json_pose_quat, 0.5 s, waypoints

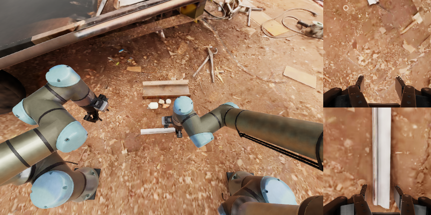R 290 -80 16, 0 -2 -100, 100 7 0, 49. L 324 319 143, 0 0 -100, -94 33 0, 56. Camera 70 4 759, 44 1 -90, 2 -100 0
{"right": {"position": [0.290, -0.080, 0.016], "rotation": [0.007, 0.683, 0.731, -0.009], "gripper": 0.049}, "left": {"position": [0.324, 0.319, 0.143], "rotation": [0.001, -0.578, 0.816, -0.001], "gripper": 0.056}}

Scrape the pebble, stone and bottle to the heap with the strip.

{"right": {"position": [0.284, -0.098, 0.085], "rotation": [0.006, 0.670, 0.742, -0.007], "gripper": 0.053}, "left": {"rotation": [0.002, -0.578, 0.816, -0.001]}}
